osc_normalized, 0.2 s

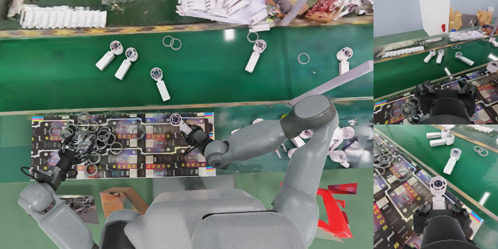R 329 43 65, 42 40 -82, 70 -71 1, 36. L 294 457 213, 75 -29 -59, -37 -93 -1, 89. Camera 199 36 1237, 13 0 -99, -5 -100 0

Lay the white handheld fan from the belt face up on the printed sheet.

[-0.044, 0.016, -0.038, 0.000, -0.002, 0.002, 0.66, 0.000, 0.000, 0.000, 0.000, 0.000, 0.000, -1.00]
